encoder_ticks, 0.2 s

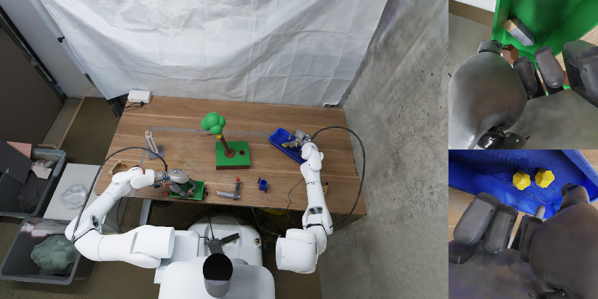R joints -33 -33 -13 -74 -34 -13 28, 700 -327 69, 16 41 -90, -86 51 8, 38, tips -32 -143 236, -29 -190 237, -7 -141 131, 15 -145 126, 32 -145 125. L joints 63 73 17 -98 13 -44 -21, 334 199 76, -28 -34 -90, 84 -54 -6, 27, tips -47 144 237, -48 179 238, -17 134 146, 1 139 144, 16 149 121. Camera -128 5 1299, 51 3 -86, 8 -100 2
1670,1677,1904,1204,1665,1895,2366,38,-32,-143,236,-29,-190,237,-7,-141,131,15,-145,126,32,-145,125,2765,2876,2242,933,2193,1542,1811,27,-47,144,237,-48,179,238,-17,134,146,1,139,144,16,149,121

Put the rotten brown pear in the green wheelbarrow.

1670,1677,1904,1204,1665,1895,2366,41,-31,-143,235,-29,-189,237,-7,-141,131,15,-145,126,32,-144,125,2753,2835,2239,964,2211,1517,1795,18,-47,143,237,-48,179,238,-17,134,146,1,139,144,16,149,121
